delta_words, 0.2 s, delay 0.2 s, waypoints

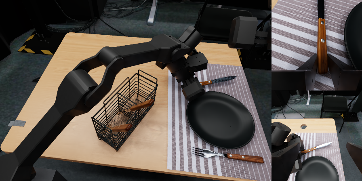R 295 278 381, 7 65 76, 99 2 -10, 86. L 208 531 452, 56 82 10, 21 -2 -98, 14. Camera 550, 0 78 63, 100 0 0

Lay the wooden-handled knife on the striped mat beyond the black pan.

R up 1 tipaway 0 L up 1 tipaway 0 open 15
